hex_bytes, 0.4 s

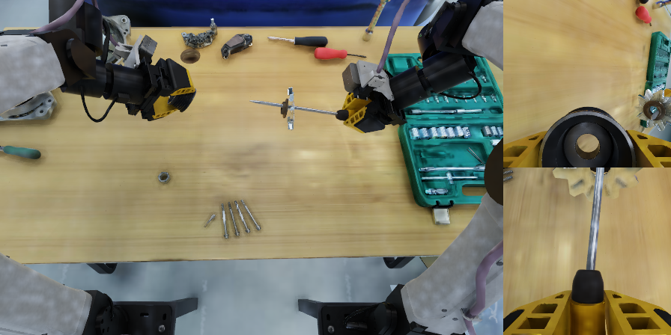R 194 452 305, -66 75 -1, -2 -1 100, 22. L -131 434 337, 70 65 29, 65 -75 10, 54. Camera 550, 1 92 40, 100 -1 0

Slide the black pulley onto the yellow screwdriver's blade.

800800800800800800FFF72693489B50B719648929
